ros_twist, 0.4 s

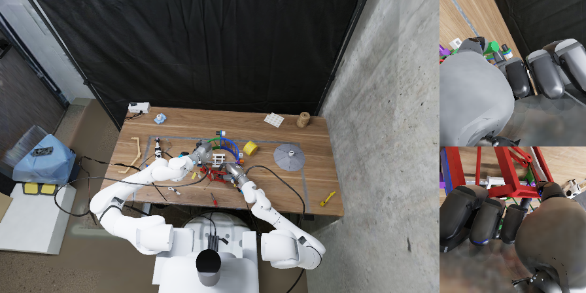R 444 10 134, 7 51 -86, -99 12 -1, 15, tips -69 -151 228, -67 -173 228, -31 -138 134, -12 -143 127, 7 -146 125. L 498 125 303, 74 45 -50, 52 -85 1, 11, tips -48 160 217, -49 181 218, -18 147 127, 0 153 117, 17 159 112. Camera -125 -11 1378, 51 2 -86, 5 -100 1

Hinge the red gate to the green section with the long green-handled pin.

right_twist: {linear: {x: 0.002, y: 0.000, z: 0.002}, angular: {x: 0.00, y: 0.00, z: 0.00}}
right_gripper: {position: 0.000}
right_thumb: {thumb_x: 0.000, thumb_y: 0.000, thumb_z: 0.000}
right_index: {index_x: 0.000, index_y: 0.000, index_z: 0.000}
right_middle: {middle_x: 0.000, middle_y: 0.000, middle_z: 0.000}
right_ring: {ring_x: 0.000, ring_y: 0.000, ring_z: 0.000}
right_little: {little_x: 0.000, little_y: 0.000, little_z: 0.000}
left_twist: {linear: {x: 0.001, y: 0.002, z: -0.032}, angular: {x: -0.02, y: 0.01, z: -0.02}}
left_gripper: {position: 0.000}
left_thumb: {thumb_x: 0.000, thumb_y: 0.000, thumb_z: 0.000}
left_index: {index_x: 0.000, index_y: 0.000, index_z: 0.000}
left_middle: {middle_x: 0.000, middle_y: 0.000, middle_z: 0.000}
left_ring: {ring_x: 0.000, ring_y: 0.000, ring_z: 0.000}
left_little: {little_x: 0.000, little_y: 0.000, little_z: 0.000}
